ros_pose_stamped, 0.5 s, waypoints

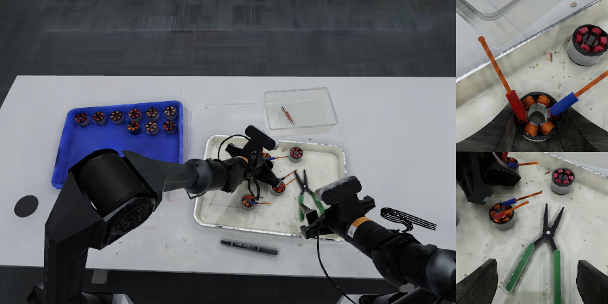R 219 -189 77, 65 29 -70, 41 -91 1, 67. L 356 -76 23, 52 -45 -73, -66 -75 -1, 34. Camera -7 -8 718, 49 3 -87, 1 -100 -3
right_pose: {position: {x: 0.2193, y: -0.1895, z: 0.0768}, orientation: {x: -0.901, y: -0.197, z: -0.379, w: 0.077}}
right_gripper: {position: 0.0671}
left_pose: {position: {x: 0.3564, y: -0.0759, z: 0.0226}, orientation: {x: 0.869, y: -0.328, z: 0.348, w: 0.128}}
left_gripper: {position: 0.0337}

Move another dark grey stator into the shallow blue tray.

right_pose: {position: {x: 0.2192, y: -0.1895, z: 0.0767}, orientation: {x: -0.901, y: -0.196, z: -0.379, w: 0.078}}
right_gripper: {position: 0.0683}
left_pose: {position: {x: 0.3627, y: -0.0654, z: 0.0677}, orientation: {x: 0.824, y: -0.470, z: 0.282, w: 0.142}}
left_gripper: {position: 0.0000}
